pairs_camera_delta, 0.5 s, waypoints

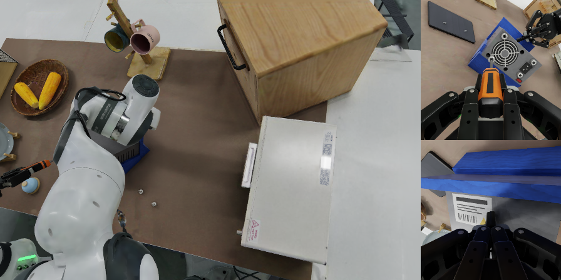R -322 -29 956, -47 31 82, 51 86 -3, 0. L -562 88 884, 69 -42 59, 67 6 -74, 25. Camera 924, -18 -35 -92

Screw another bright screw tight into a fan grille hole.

R: position x=-6 y=+8 z=+6 rotation rx=-0.7 ry=-0.4 rz=+0.2 | L: position x=+4 y=-4 z=+18 rotation rx=-0.8 ry=+1.4 rz=-0.8 grip=-25
